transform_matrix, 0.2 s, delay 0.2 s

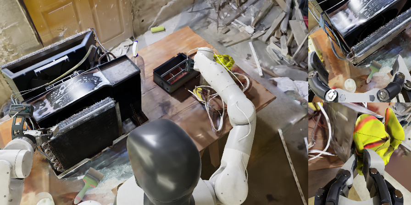R 641 -463 180, 39 -43 -81, 72 -40 56, 8. L 351 349 441, 80 -20 -57, -25 -97 -1, 126. Camera -259 93 1341, 55 -15 -82, -27 -96 -1
right matrix: 0.570 0.720 0.395 0.641 0.808 -0.405 -0.428 -0.463 -0.149 0.563 -0.813 0.180; gripper: 0.008
left matrix: 0.552 -0.248 0.797 0.351 -0.148 -0.969 -0.199 0.349 0.821 -0.008 -0.571 0.441; gripper: 0.126

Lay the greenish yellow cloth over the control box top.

right matrix: 0.571 0.754 0.324 0.629 0.814 -0.471 -0.338 -0.454 -0.103 0.457 -0.884 0.158; gripper: 0.000
